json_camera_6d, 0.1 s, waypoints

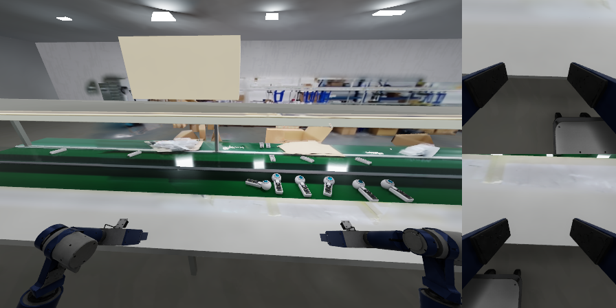R 402 323 602, 2 45 89, 100 0 -2, 86. L -381 319 608, 1 46 89, 100 2 -2, 86. Base. Camera 648, 0 -91 -42
{"right": {"position": [0.402, 0.323, 0.602], "rotation": [0.012, -0.892, 0.451, 1.000, 0.003, -0.020], "gripper": 0.086}, "left": {"position": [-0.381, 0.319, 0.608], "rotation": [0.023, -0.889, 0.458, 1.000, 0.016, -0.019], "gripper": 0.086}, "base": [0.000, 0.000, 0.000]}

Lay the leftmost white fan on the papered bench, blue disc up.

{"right": {"position": [0.402, 0.323, 0.602], "rotation": [0.005, -0.892, 0.451, 1.000, -0.003, -0.017], "gripper": 0.086}, "left": {"position": [-0.381, 0.319, 0.608], "rotation": [0.026, -0.887, 0.461, 1.000, 0.020, -0.016], "gripper": 0.086}, "base": [0.025, -0.004, 0.027]}
